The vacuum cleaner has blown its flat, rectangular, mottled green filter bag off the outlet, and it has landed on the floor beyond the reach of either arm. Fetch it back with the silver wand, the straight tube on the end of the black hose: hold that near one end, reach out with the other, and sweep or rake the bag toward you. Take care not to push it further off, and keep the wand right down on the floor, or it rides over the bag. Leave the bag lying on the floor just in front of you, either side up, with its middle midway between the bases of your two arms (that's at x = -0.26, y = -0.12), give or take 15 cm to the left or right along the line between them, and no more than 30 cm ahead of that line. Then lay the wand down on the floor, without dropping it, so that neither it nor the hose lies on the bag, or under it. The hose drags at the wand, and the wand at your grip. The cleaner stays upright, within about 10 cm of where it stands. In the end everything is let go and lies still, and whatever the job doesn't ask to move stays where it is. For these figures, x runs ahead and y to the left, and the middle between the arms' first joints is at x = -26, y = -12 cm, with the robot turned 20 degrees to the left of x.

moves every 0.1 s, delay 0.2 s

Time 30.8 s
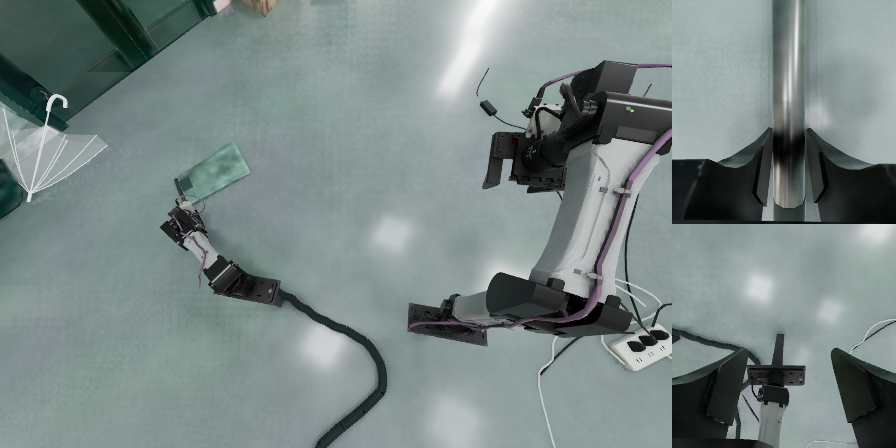C564 R587620326508590544598502480087 L291772391446566552581526552034

L523496536500512503490
L524497536499513504490
L524497536499513504490
L525497536499514505490
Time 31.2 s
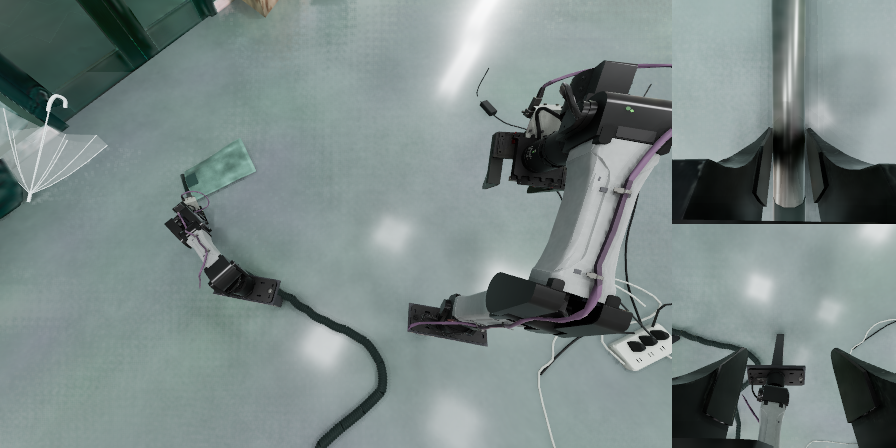C564 R587620326508590544598502480087 L295772396448566553584528547034

L525497535499514505490
L526497534499515505490
L527497534499515505490
L528497534499516505490
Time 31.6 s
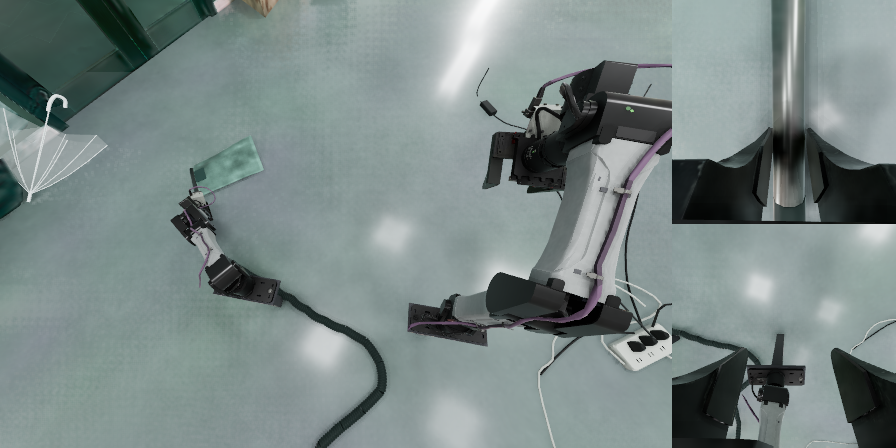C564 R587620326508590544598502480087 L300771403450566556586532539034

L529497534499516505490
L530497534499516506490
L531497533499517506490
L531496533499517506490
